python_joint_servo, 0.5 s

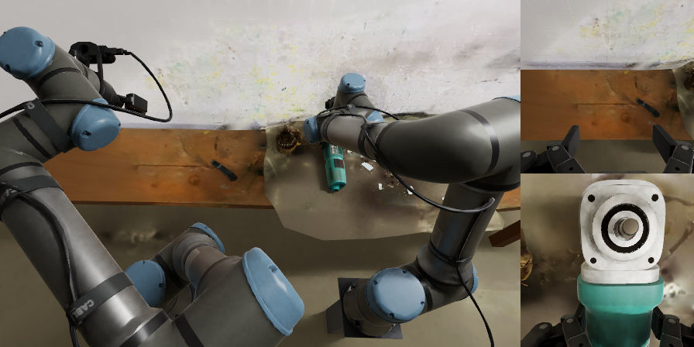R joints -70 -111 -110 -50 91 19, 558 -239 34, 0 0 -100, 1 -100 0, 70. L joints -45 -54 -111 -86 71 41, 374 359 406, 47 -2 -88, 0 -100 3, 88. Camera -134 1 953, 52 3 -85, 3 -100 -1
right.servo_j([-1.230, -1.945, -1.920, -0.867, 1.591, 0.333])
right.gripper.move(0.070)
left.servo_j([-0.790, -0.941, -1.937, -1.497, 1.244, 0.712])
left.gripper.move(0.088)

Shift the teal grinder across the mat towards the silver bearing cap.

right.servo_j([-1.232, -1.871, -1.871, -0.985, 1.591, 0.331])
right.gripper.move(0.029)
